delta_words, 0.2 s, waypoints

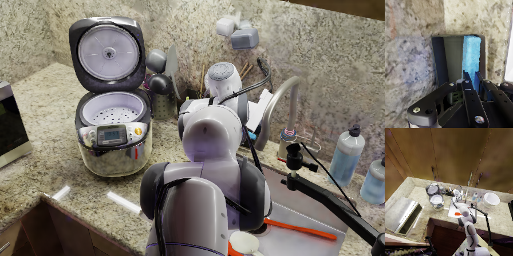R 157 784 988, 24 89 39, -52 46 -72, 12. Camera 1004, 0 62 79, 100 0 0

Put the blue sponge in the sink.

R left 3 up 23 near 6 close 11
